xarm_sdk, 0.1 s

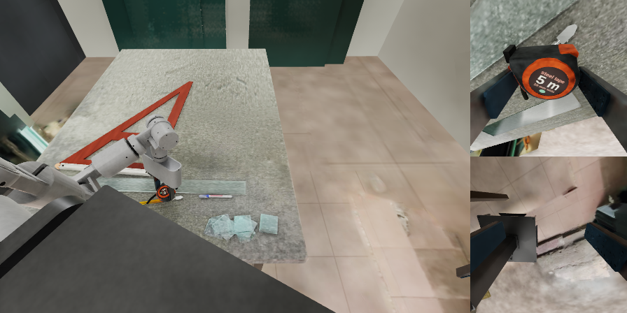R 417 -414 257, 3 3 -100, 1 -100 -3, 94. L 335 489 72, -17 5 -98, -10 -99 -3, 64. Base. Head 28 48. Camera 51 28 814, 58 31 -75, 47 -88 0
right.set_servo_cartesian([416.6, -413.5, 256.9, -178.5, -1.9, 0.8])
right.set_gripper_position(850)
left.set_servo_cartesian([335.1, 489.4, 72.0, -178.0, 10.0, -5.4])
left.set_gripper_position(582)
base.move(0.0, 0.0, 0.0)
head.move(28.5, 48.4)

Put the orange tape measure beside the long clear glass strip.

left.set_servo_cartesian([345.6, 543.7, 73.7, -176.8, 8.1, -4.1])
left.set_gripper_position(211)
